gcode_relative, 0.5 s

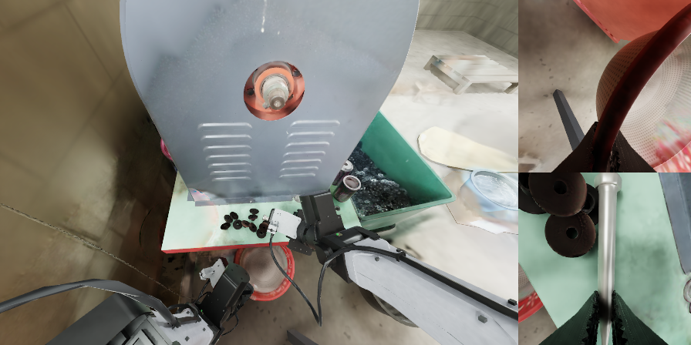R 343 -135 17, 45 16 -88, 85 -39 36, 12. L 214 11 -89, 30 -38 -87, 55 -68 49, 10. Camera 176 2 551, 57 -9 -82, -9 -99 5

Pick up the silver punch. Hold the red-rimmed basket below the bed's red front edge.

T1 G91 G1 X-21.6 Y6.1 Z1.5 A0.5 B0.2 C17.0 S0.0
T2 G91 G1 X0.0 Y0.0 Z0.0 A0.0 B0.0 C0.0 S0.0
